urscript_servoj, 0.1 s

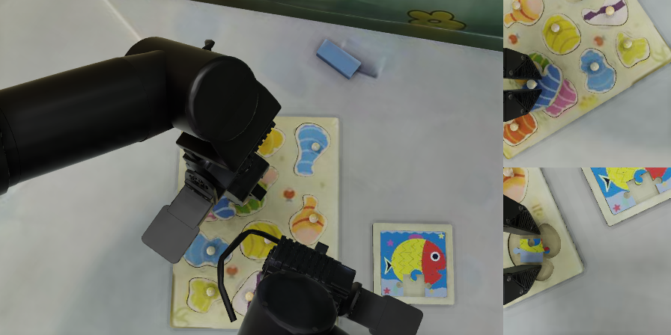R joints -7 -4 60 -79 -137 -71 -43, 204 -44 16, 0 -1 -100, -95 30 0, 37. L joints -49 15 -87 -59 -80 -53 -41, 321 68 54, -1 2 -100, 46 89 1, 11. Camera 157 15 1035, 20 3 -98, 13 -99 0
servoj([-0.1161, -0.0680, 1.0481, -1.3725, -2.3891, -1.2354, -0.7589]) # right
rq_move(164) # right
servoj([-0.8536, 0.2538, -1.5158, -1.0314, -1.3892, -0.9273, -0.7213]) # left
rq_move(227) # left

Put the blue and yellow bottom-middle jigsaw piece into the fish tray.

servoj([-0.1151, -0.0711, 1.0480, -1.3765, -2.3879, -1.2365, -0.7605]) # right
rq_move(176) # right
rq_move(234) # left
